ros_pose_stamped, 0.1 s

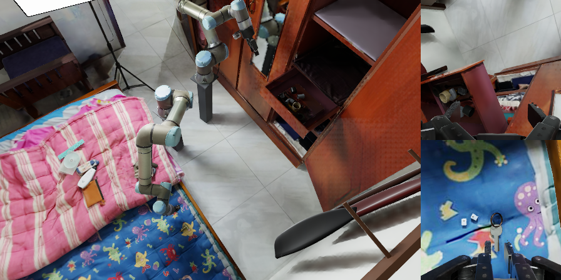R 507 -688 -42, 5 21 -98, 46 86 21, 20. L 366 286 639, 58 -4 -82, -67 55 -50, 88. Camera 976 -817 1888, -30 33 -89, 75 66 -1
right_pose: {position: {x: 0.5072, y: -0.6878, z: -0.0416}, orientation: {x: 0.240, y: 0.965, z: 0.109, w: 0.001}}
right_gripper: {position: 0.0198}
left_pose: {position: {x: 0.3664, y: 0.2855, z: 0.6391}, orientation: {x: -0.448, y: 0.841, z: -0.161, w: 0.257}}
left_gripper: {position: 0.0876}

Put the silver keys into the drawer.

right_pose: {position: {x: 0.5131, y: -0.6840, z: -0.0637}, orientation: {x: 0.231, y: 0.967, z: 0.110, w: 0.001}}
right_gripper: {position: 0.0196}
left_pose: {position: {x: 0.3664, y: 0.2855, z: 0.6392}, orientation: {x: -0.448, y: 0.841, z: -0.161, w: 0.257}}
left_gripper: {position: 0.0874}
